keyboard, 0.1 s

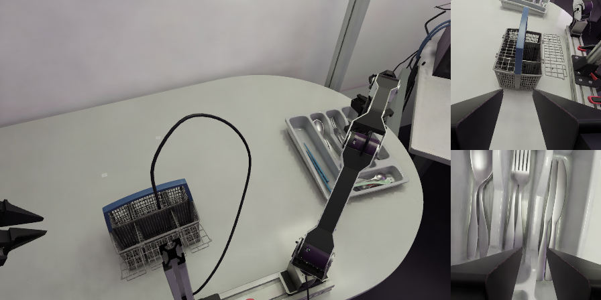R 463 784 760, 11 98 16, 92 -16 35, 31. L -395 619 332, 62 69 38, 53 -1 -85, 39. Camera 867, 0 75 66, 100 0 0

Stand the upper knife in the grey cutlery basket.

R> d3 f1 w2 L> z2
